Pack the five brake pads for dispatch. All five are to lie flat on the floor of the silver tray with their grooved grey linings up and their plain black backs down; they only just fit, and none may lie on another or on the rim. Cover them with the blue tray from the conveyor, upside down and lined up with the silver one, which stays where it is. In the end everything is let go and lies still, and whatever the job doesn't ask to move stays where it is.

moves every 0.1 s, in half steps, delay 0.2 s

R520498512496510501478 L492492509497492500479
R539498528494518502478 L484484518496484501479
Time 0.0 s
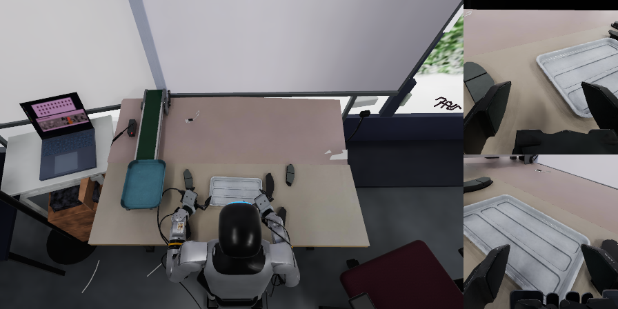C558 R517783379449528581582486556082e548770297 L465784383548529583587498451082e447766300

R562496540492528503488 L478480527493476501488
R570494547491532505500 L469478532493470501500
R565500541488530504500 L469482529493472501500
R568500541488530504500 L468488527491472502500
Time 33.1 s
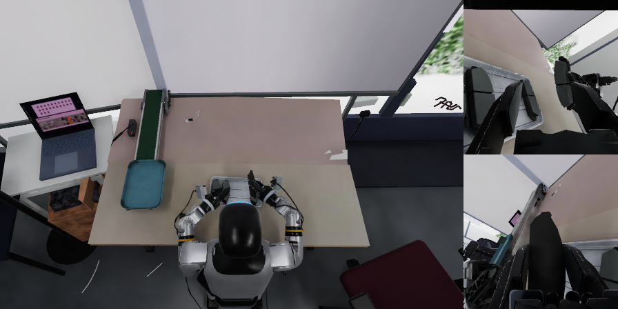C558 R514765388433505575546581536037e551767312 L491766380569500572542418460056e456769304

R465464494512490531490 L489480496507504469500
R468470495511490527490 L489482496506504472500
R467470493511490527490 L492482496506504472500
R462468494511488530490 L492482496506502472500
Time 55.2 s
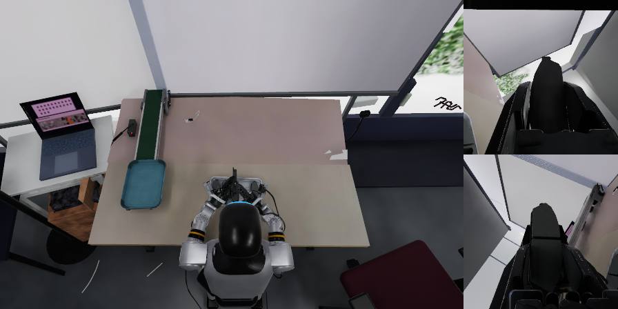C558 R499757381434463565500587549033e538772308 L499754387557459572501414449037e458769310

R497500500500500500488 L500502500498500501514
R497500500499500498488 L500502500498500501512
L500502500498500501508
R499496498 L500506500
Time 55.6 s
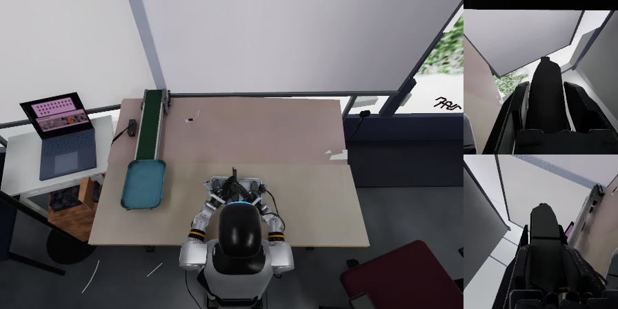C558 R499758381434464566502587549033e538772308 L499753387556458571501414449048e458769310

R502496499500500497490 L475506491
R503500500499502493490 L451506483
R504502502497504487490 L432504477498500504500
R507506505498506484490 L416500480499494508500
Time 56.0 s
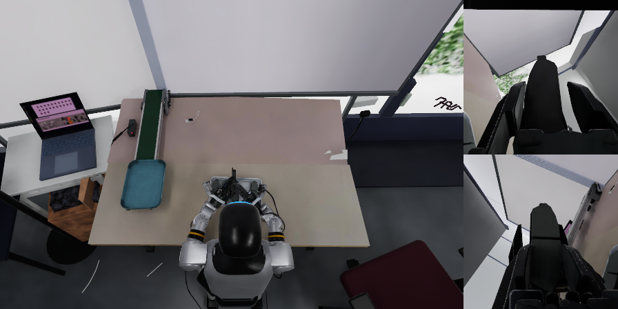C558 R498758381433466566503588548033e538772308 L497754385558459571501414450048e456769308

R507506502498506484490 L421498483499494511500
R508510504494508477490 L427500488497490522500
R509514505491510469490 L431502493496486534500
R512516506492512463490 L434506496494484541500
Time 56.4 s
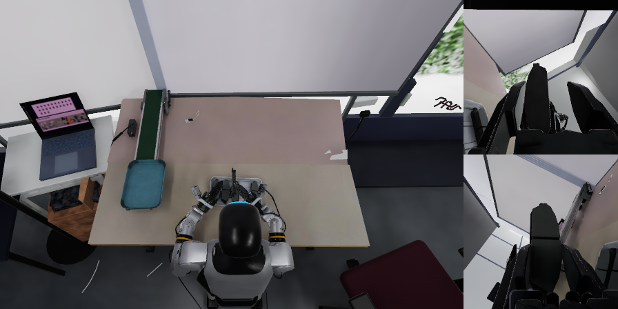C558 R499760381432476569514588545033e539772307 L485755381559465572508413451048e447766303

R515516506492512463490 L438506498495484542500
R516518508492512463490 L440506498495482542500
R516518508490512462490 L439508500496482544500
R515516509490514462490 L439508500497482545500
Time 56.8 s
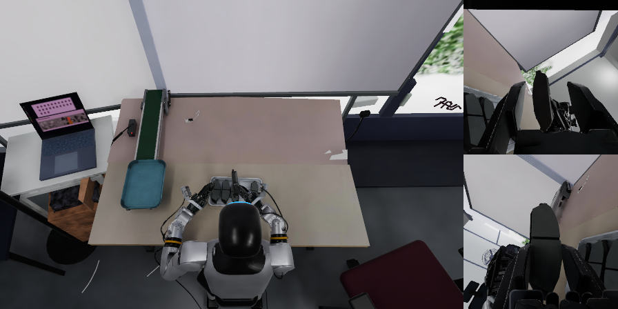C558 R500764382432495573535586538033e541771307 L476756380561482577533417455048e440762300

R515514509493514462490 L437508501496482546500
R515514509493512462490 L437508501496480546500
R515516509490512462490 L434506501496480546500
R515516509490512462490 L434506501496480546500
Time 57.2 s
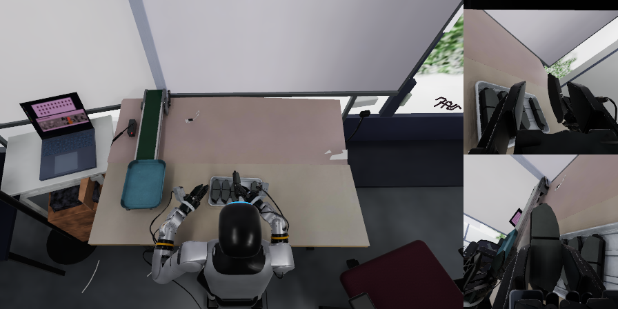C558 R502767383439515578556577530033e541771308 L468758379557500582556427461048e435758297

R515516506492512463490 L433506502496482546500
R515516506492512463490 L432504500496482546500
R517518509490514462490 L430504501497480548500
R517518509490514462490 L430504499497480548500e486476488
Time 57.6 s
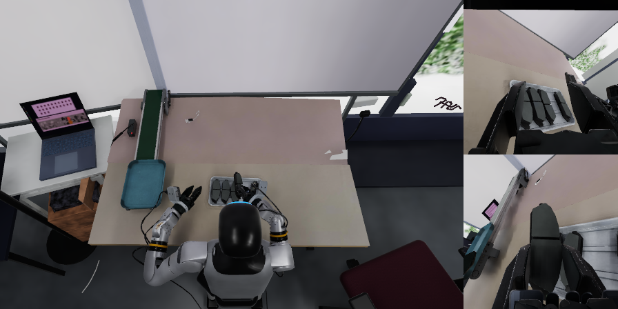C558 R504771383449533579574564521033e541771311 L459760378549517586576443468048e430753294

R519518508490514462490 L430502501497480548500
R519518508492514461490 L429502500497480548500
R519516508492514461490 L428502498495480549500
R519518508489514460490 L428502498497480548500
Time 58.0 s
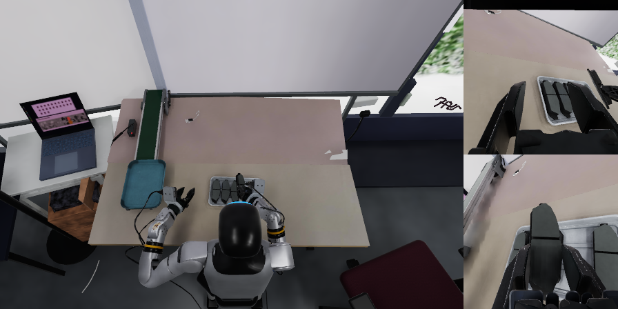C558 R507774384463548580588546513033e539770316 L451762377536530588590464476048e428749293

R519522508488514461490 L427498501498482550500
R521524507489514460490 L426498500498482550500
R523524507489516460490 L426498500498480550500
R522522508489514460490 L428496498498480550500
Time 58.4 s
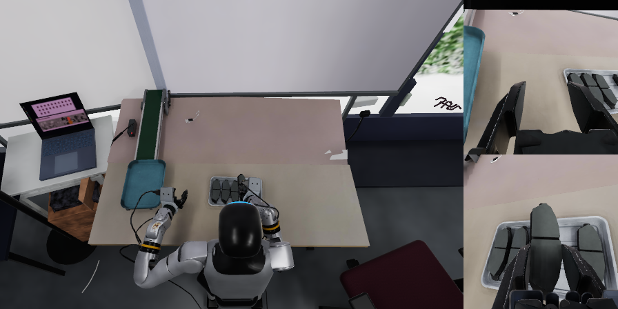C558 R508777385480559578596526505033e536768320 L442764376520541589598488483048e426744292

R522520508489514460490 L426494500498480550500
R521524507493512468490 L429496497497482548500
R517526505496510478490 L435496498498484542500
R514524505498508484490 L445496498498486537500
